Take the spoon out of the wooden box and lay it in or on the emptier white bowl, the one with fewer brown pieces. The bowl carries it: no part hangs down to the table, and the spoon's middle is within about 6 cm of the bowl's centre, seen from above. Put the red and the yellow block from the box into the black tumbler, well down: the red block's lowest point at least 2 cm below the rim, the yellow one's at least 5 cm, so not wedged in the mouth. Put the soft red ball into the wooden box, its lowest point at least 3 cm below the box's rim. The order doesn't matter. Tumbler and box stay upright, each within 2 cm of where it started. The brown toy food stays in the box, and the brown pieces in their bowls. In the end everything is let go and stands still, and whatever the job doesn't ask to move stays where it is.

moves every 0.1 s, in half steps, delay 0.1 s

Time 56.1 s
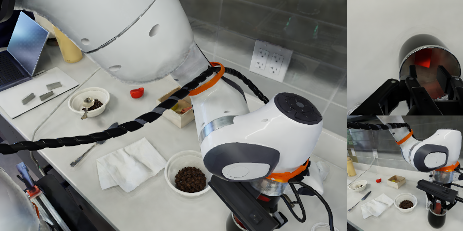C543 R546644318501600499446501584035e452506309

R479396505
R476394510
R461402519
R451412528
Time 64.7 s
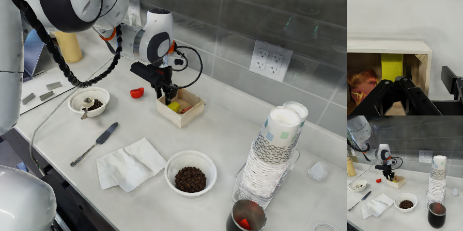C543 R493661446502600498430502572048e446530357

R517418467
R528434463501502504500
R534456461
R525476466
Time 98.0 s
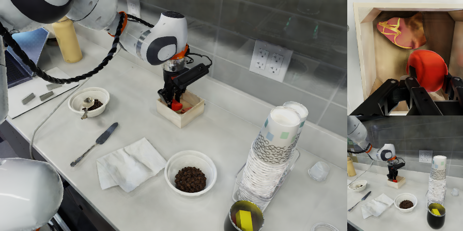C543 R502663439500600499428499431040e435535364

R512504524502500502524
R509504523502500502515
R509506521502500502505
R507508515
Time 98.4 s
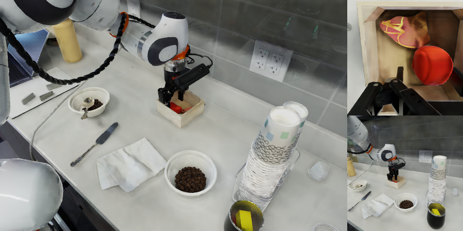C543 R503663441500600500428500431068e436536364

R506508509
R505508505
R500506502
hold
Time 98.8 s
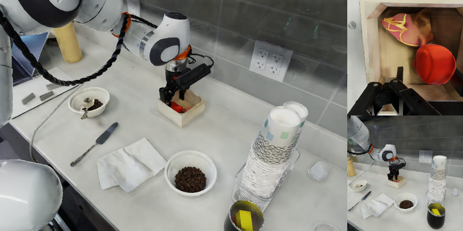C543 R504664442500600501428500431068e437537365

hold
R498496498
R497478495
R493460489
R493440487
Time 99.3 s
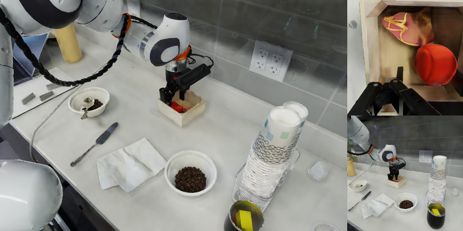C543 R504664443500600501428500431068e437537365

R492422483
R488408476
R483404469
R471412451496500499508
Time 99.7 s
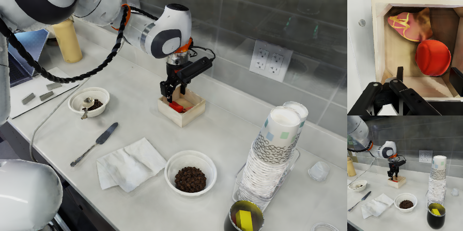C543 R505654443500600502428501431068e437532362

R462424433496500499508
R453434418496500501513
R449440409496500501506
R446442406498502502511
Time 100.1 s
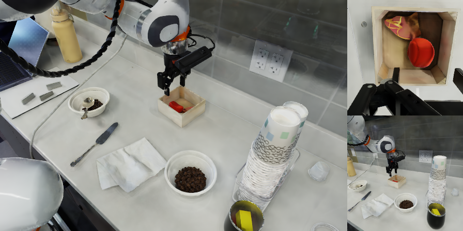C543 R502645438501600500428501431083e434525355

R446442406498502502505
R454456424500500502505
R465472444
R473486461
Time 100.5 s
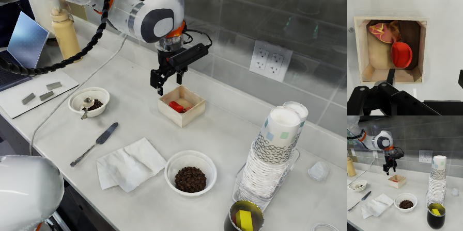C543 R498639431500600500428500431088e432518348

R483496471
R488498476
R491498479
R490496482
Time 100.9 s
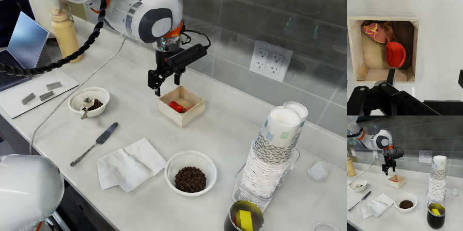C543 R496638428499600499428499431088e432516345

R491496488
R494496493
R499496496
hold
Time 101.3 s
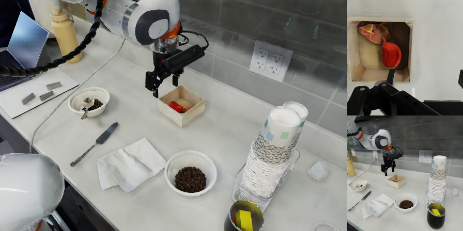C543 R495638426500600500428500431088e431515343

R504500501
R505502503
R503502503
R503502503
R503502503
R503502503
R503502503
R503502503
R503502503
R503502503
R503502503
R503502503
R503502503
R503502503
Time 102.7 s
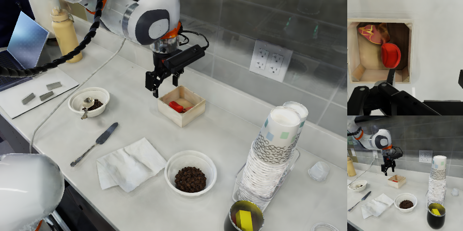C543 R495637426500600500428500431088e431514343

R503502503
hold
hold
hold
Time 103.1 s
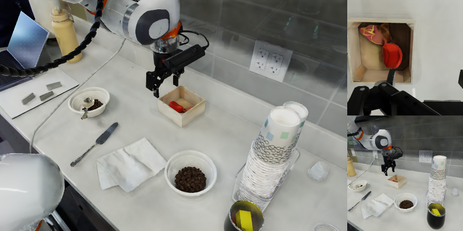C543 R496638426501600500428500431088e431515343

done
